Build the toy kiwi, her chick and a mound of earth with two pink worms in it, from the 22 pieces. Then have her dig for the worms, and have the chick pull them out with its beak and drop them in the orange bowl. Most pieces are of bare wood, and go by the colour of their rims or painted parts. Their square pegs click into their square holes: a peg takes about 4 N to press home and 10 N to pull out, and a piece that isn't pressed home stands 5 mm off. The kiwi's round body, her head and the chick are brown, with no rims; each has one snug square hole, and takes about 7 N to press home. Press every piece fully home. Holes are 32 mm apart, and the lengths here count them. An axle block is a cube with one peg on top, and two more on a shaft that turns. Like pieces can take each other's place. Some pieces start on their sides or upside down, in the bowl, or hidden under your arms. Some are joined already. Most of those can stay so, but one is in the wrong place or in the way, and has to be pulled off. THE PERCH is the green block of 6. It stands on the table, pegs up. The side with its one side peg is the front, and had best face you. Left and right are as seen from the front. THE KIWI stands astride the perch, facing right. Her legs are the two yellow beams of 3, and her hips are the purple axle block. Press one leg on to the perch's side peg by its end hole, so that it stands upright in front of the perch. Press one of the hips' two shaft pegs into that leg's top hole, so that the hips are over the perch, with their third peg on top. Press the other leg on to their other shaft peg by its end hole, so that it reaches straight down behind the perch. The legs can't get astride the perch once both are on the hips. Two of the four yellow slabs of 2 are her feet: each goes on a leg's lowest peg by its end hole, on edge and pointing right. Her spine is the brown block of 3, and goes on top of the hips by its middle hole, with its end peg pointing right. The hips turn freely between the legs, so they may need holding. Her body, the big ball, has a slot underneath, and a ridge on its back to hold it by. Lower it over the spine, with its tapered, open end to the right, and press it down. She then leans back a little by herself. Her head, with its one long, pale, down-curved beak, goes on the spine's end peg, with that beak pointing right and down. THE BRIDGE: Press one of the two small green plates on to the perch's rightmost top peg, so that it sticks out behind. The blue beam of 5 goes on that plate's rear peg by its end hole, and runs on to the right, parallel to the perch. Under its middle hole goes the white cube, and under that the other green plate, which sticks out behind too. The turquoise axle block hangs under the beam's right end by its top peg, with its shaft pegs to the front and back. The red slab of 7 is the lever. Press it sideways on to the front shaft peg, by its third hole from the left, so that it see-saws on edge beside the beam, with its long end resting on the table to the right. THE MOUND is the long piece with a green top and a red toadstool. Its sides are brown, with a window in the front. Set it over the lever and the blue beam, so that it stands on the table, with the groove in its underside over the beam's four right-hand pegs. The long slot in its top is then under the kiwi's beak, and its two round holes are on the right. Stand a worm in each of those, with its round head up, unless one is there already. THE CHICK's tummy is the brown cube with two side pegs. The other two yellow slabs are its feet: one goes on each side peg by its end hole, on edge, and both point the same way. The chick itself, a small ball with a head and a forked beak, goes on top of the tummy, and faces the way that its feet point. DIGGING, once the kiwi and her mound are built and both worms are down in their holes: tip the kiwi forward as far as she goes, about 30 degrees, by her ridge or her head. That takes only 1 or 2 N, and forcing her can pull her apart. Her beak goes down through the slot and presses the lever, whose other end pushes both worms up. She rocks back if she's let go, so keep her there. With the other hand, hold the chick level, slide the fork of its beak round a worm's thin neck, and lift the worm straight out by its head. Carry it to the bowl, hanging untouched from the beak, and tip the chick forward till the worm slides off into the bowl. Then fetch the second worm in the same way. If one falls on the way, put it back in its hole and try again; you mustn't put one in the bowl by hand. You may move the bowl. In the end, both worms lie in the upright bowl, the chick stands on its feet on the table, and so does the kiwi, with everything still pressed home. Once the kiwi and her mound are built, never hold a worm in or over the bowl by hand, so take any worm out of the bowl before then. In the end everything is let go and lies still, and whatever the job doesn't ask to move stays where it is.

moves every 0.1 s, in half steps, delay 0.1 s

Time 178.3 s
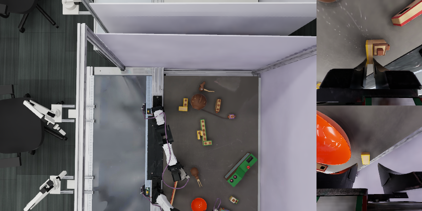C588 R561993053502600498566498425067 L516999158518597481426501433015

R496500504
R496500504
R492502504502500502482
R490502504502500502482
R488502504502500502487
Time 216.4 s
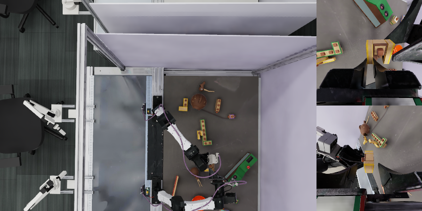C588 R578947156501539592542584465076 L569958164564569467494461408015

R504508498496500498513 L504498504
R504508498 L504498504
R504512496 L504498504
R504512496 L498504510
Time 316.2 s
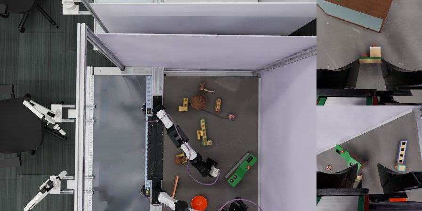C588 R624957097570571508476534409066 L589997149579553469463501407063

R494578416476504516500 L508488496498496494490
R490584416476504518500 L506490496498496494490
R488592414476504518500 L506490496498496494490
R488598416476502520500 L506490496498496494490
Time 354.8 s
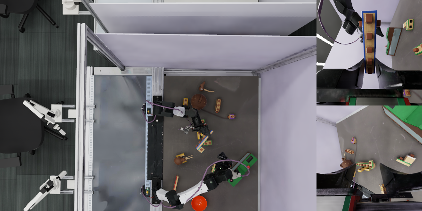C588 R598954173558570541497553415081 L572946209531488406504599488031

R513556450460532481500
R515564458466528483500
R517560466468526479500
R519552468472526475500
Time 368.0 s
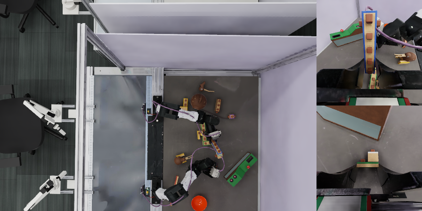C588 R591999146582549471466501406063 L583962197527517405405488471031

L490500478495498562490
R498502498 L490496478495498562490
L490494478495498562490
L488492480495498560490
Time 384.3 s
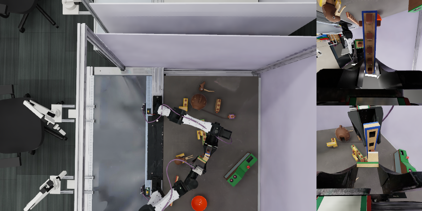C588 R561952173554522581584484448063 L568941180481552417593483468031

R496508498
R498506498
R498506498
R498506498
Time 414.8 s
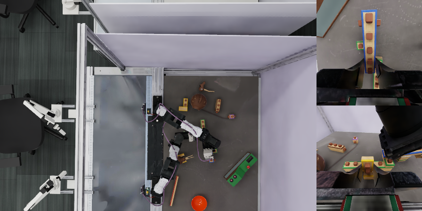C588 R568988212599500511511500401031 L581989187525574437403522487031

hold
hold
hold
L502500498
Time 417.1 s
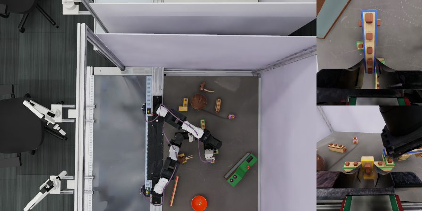C588 R568988212599500511511501401031 L583989186524574438403521487031

L506500496
L506500496
L506500496
R496500504 L506502496
R494500508502496500490 L508504494498502502490
R492498510 L508506494
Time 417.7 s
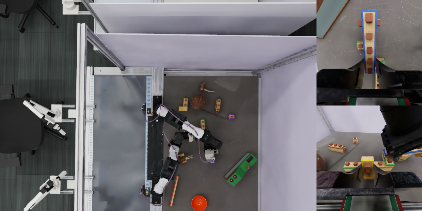C588 R568988212599500511511501401031 L583989186524575438403521488031

R492498512 L510508494500502504490
R492498512502496500490 L510508494502502506490
R492498512 L510508492504504508490
R492498512 L510510492506504508490
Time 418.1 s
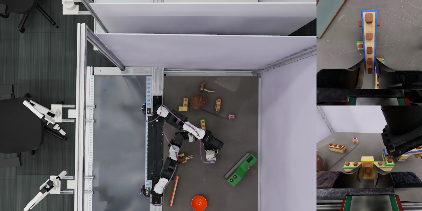C588 R568988212599500511511501401031 L583990186520578440402516488031

R492498512 L512510492506504508490
R494498510 L510512492508504508490
R494500510 L508514494508504510490
R496500508 L506516496510502510490
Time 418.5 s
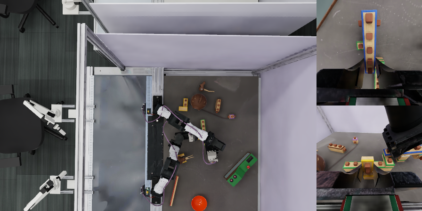C588 R568988212599500511511501401031 L583990186514581444401510489031

R496500506 L504516496510502510490
R498500504500498500490 L500518498512502510490
L498518500512502510490
R500500502 L496520502512502510490
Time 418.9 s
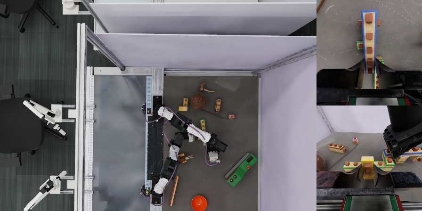C588 R568988212599500511511501401031 L583992186508585448401503489031

R502500500500500500490 L494520504514502512490
R502500498 L492520506514502510490
R504502496498502500490 L488520508514502510490
R502502498 L484526512512504508490
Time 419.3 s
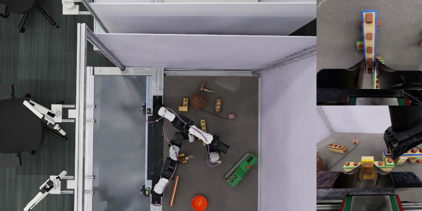C588 R568988212599499510510502401031 L583993186503587451401498490031

L478534514512508510490
L474544518514508512490
L470552521516510514490
L472554521516504514490
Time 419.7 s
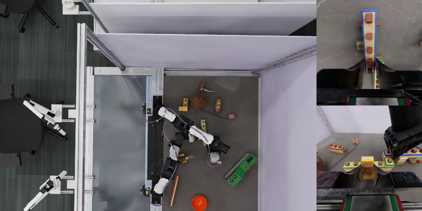C588 R568988212599499510510502401031 L583993186502587452400497491031

L472554521516498514490
L474554522514492512490
L476554522516486514490
L476554522516486512490
L474554522516488512490
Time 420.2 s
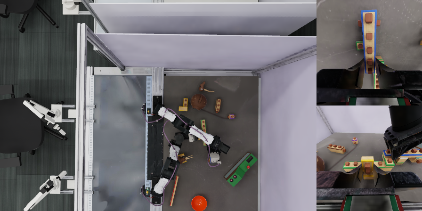C588 R569988212600499510510502401031 L583993186502588452400497491031

L474554522514496512490
L472554521514504512490
L476544516512502510490
L480534514510500508490
L484528512508500506490
L486526510508500504490
L488520508508500504490
L490516506506500502490
L494510506504500500490
R500500498 L496506504
L496502502504500498490
L496502502
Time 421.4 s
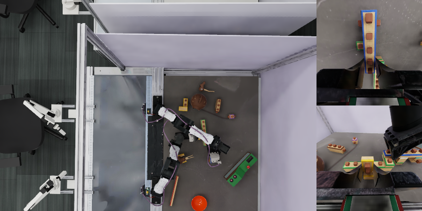C588 R569988212600500510510501401031 L583993186502588452400497491031

L496504502
L496504502
L496502502
L496504502
L496504502
L496502502
L496502502
R504500494500502500490 L494506506
R506498488500504500490 L490508510506500502490
R510498484500508500490 L486512516508500502490
R512498480500510500490 L484514520510500504490
R512498480500508500490 L482514520510500504490
R510498482500508500490 L484514520510500504490
R508498484500508500490 L484514520510500504490
R508498484500508500490 L484514520510500504490
R508498484500508500490 L484514520510500504490
R508498484500508500490 L484514520510500504490
R508498484500508500490 L484514518510500504490
R508498484500508500490 L484514518510500504490
R506498484500508500490 L484514518510500504490
R506498484500508500490 L484514518510500504490
R506498486500506500490 L482514518510500504490
R506498486500506500490 L482514518510500504490
R506498486500506500490 L482514518510500506490
R506498486500506500490 L482514518510500506490
R506498486500506500490 L482512518510500506490
R506498486500506500490 L482514518510500506490
R506498486500506500490 L482514518510500504490
R506498486500506500490 L482514518510500504490
R506498486500506500490 L482514518510500506490
R502498492500502500538 L492508508504500502490
R498498498500500500538 L500502498500500500490
R498498498500500500535
R492488522504490498500
R487484532506486496500 L498502504
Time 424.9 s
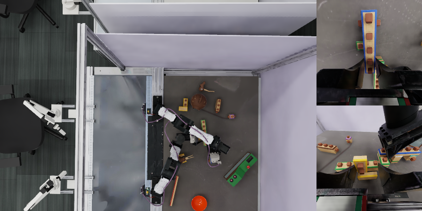C588 R570990207600501503503498400068 L584993185503587451400498491031

R487484534506486496500 L498504504
R487484534506486496500 L498504504
R487482534506486496500 L498504504
R481476534506486496500 L498502504
R475470532506486496500 L498504504
R459454533506486498500 L498504504
R447438531506486498500 L498504504
R433416527504486498500 L498504504
R423394531504486498500 L498504508
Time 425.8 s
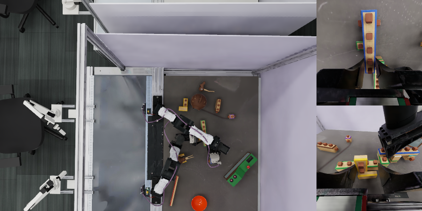C588 R568989206600502504504497400068 L583993184503587451400498491031

R433398531506488498500 L498504508
R435394529504486498500 L498502508
R435400527500484500500 L498502510
R431408527496480502500 L498502510
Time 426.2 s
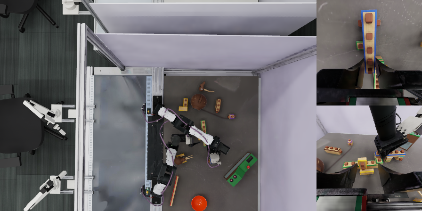C588 R561978205600502501501496400068 L583993184503587451400498491031

R427404527496478502500 L498504510
R424402521496478502500 L498502510
R426408515496478502500 L498504510
R428412507492478502500 L498504510
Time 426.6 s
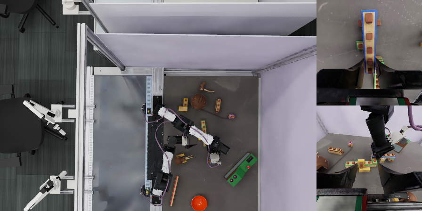C588 R553966203600504501501490400068 L583993184503587451400498491031

R430414499490478502500 L498504510
R440432503492478502500 L498504508
R456446499484476504500 L498504508
R470460499476476506500 L498504508
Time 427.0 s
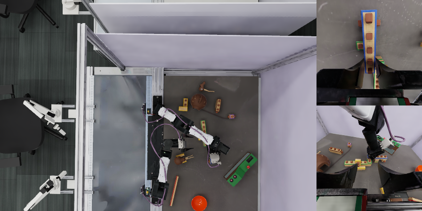C588 R547954198600504502502485401068 L583993184503587451400498491031

R490484496464472511500 L498502508
R504496496460470513500 L498502508
R516510498458468517500 L498502508
R520518500458468519500 L498502508
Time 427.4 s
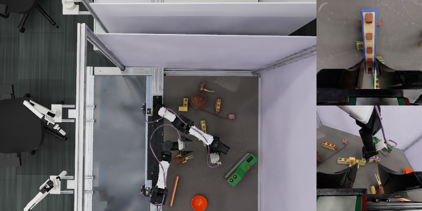C588 R548953191600509502505466406068 L583993184503587451400498491031

R510516510466468519500 L498504508
R500512516474468518500 L496504506
R496506522482468516500 L496502506
R496500522488470516500 L496502506
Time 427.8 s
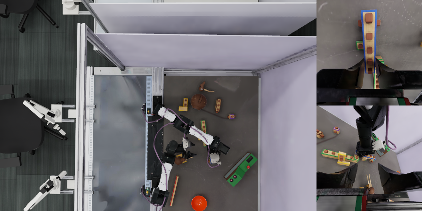C588 R552957187599516502510450414068 L583993184503587451400498491031

R496496524494472514500 L498502508
R494496526496474512500 L498502508
R489492534502476510500 L498502508
R489492534502476510500 L496504506
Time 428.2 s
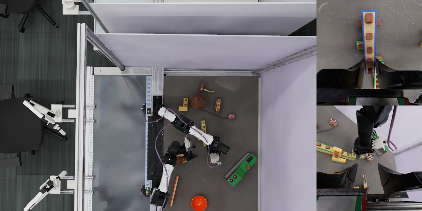C588 R554959184598521503515443419068 L583993184503587451400498491031

R491492532502476510500 L498502508
R493490530502476510500 L498502508
R493486532506478510500 L498502508
R489484536510478508500 L496502506
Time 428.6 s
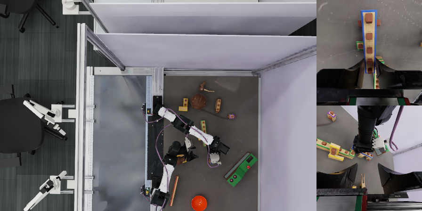C588 R555960182597525503518439423068 L583993184503587451400498491031

R485482540512478506500 L496502506
R485480544514478506500 L496502506
R485480544514480504500 L496502506
R485480544514480504500 L496502506
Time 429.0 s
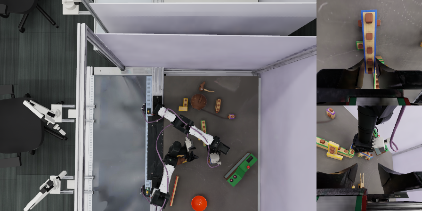C588 R555961182597526503519438424068 L583993184503587451400498491031

R487480544516480504500 L496502506
R487480544516480504500 L496502506
R487480544516480504500 L496502506
R487480544516480504500 L496502504
R487480544516480504500 L496502504
R487480540514482504500 L496502504
R491482534514484502500 L496502504
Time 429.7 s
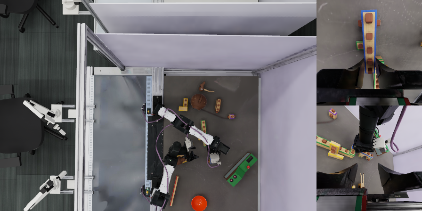C588 R554960183596527505521439424068 L583993184503587451400498491031

R493486530512488502500 L496502504
R493488528510490502500 L496502504
R492492524508492502500 L496502504
R492492522506492500500 L496502504
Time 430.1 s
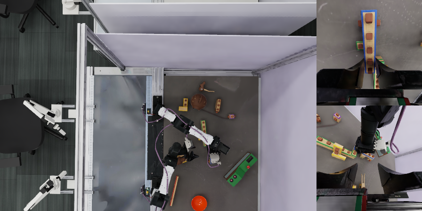C588 R554959184596527509524441423068 L583993184503587451400498491031

R492492522506492500500 L496502504
R492492522506494500500 L496502504
R492492522508494500500 L496502504
R492492522508494500500 L496502504
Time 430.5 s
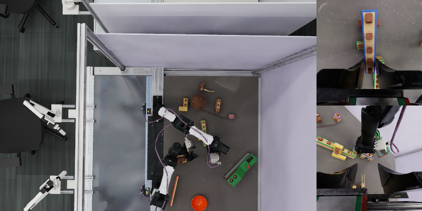C588 R554959184596527509524441423068 L583993184503587451400498492031

R492492522508494500500 L496502504
R494492522508494500500 L496502504
R494492522508494500500 L496502504
R494492520506494502500 L496502504
R498498510502494504500 L496502504
R502502504496494506500 L496502504
R510512486484492512500 L496502504
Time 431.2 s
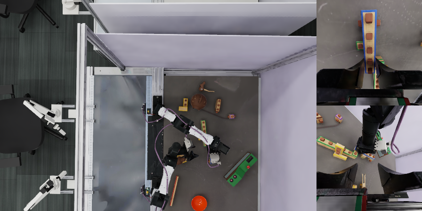C588 R554959185596527510525441423068 L583993184503587451400498492031

R515520466474490518500 L496502504
R517526448465490527500 L496502504
R519532436459490531500 L496502504
R509540430457488535500 L496502504
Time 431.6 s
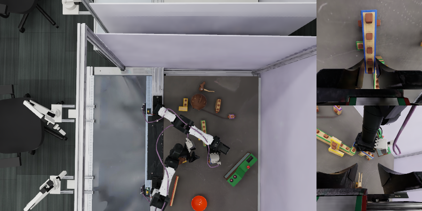C588 R556961180593535510531436430068 L583993184503587451400498492031

R503542430455486539500 L496502504
R497540426457486541500 L496502502
R491538422459486543500 L496502502
R484536420461486545500
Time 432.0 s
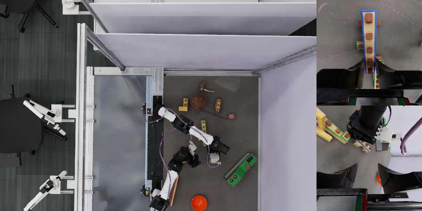C588 R557967169586551504544429445068 L583993184503587451400498492031

R478534418463486547500
R470534417465488549500
R462532415467488551500
R454530413469490555500
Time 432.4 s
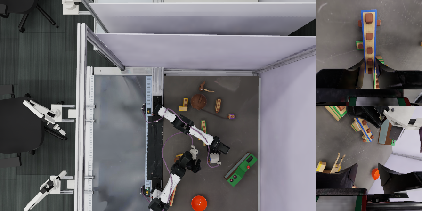C588 R555972155573569496562432460068 L583993184503587451400498492031

R448526411471490555500
R442526411473492555500
R438524413477492554500
R447520435483494544500
